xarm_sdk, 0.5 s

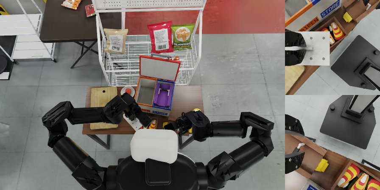R 269 -170 102, -3 9 -100, 93 37 1, 39. L 325 94 223, -3 -3 -100, -64 76 0, 7. Camera 9 43 1347, 38 0 -93, -3 -100 -1
right.set_servo_cartesian([269.2, -170.4, 102.2, 179.5, -5.5, 112.0])
right.set_gripper_position(350)
left.set_servo_cartesian([325.2, 93.5, 223.2, -179.8, -2.6, -139.9])
left.set_gripper_position(62)

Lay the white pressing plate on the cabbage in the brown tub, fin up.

right.set_servo_cartesian([269.2, -232.1, 95.8, 178.7, -7.6, 96.3])
right.set_gripper_position(402)
left.set_servo_cartesian([315.8, 75.9, 192.3, -179.9, -2.4, -124.4])
left.set_gripper_position(0)
